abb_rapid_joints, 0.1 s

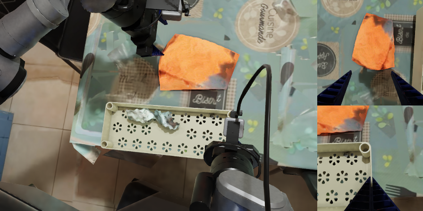R joints -42 -61 82 -131 -7 67 -7, 295 -155 58, 53 15 -84, 27 -96 0, 2. L joints -60 37 -36 -76 67 84 125, 467 96 159, 9 -33 -94, -96 -28 0, 84. Camera 220 -149 858, 11 26 -96, 37 -90 -20
T_ROB_R: MoveAbsJ [-42.3,-61.0,81.9,-130.7,-6.7,66.6,-7.3], vmax, fine, tool0;
T_ROB_R: g_MoveTo 2.4;
T_ROB_L: MoveAbsJ [-60.0,37.4,-36.4,-76.3,67.4,83.6,124.7], vmax, fine, tool0;
T_ROB_L: g_MoveTo 84.0;

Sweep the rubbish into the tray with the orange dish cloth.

T_ROB_R: MoveAbsJ [-43.1,-60.4,81.5,-129.3,-8.2,65.8,-7.7], vmax, fine, tool0;
T_ROB_R: g_MoveTo 0.0;
T_ROB_L: g_MoveTo 83.4;
